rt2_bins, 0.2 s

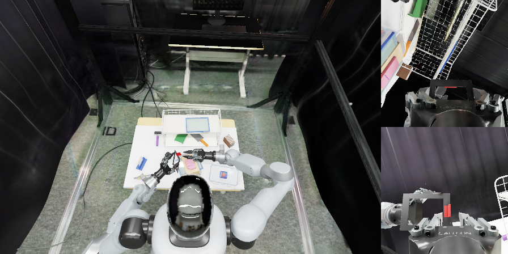R 472 35 218, 5 100 -1, 97 -6 -25, 33. L 451 80 220, 76 -65 2, 26 34 91, 83. Camera -140 5 1406, 57 0 -82, 1 -100 1

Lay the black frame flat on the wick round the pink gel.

0 128 135 128 128 128 128 172 128 128 128 128 128 128 77
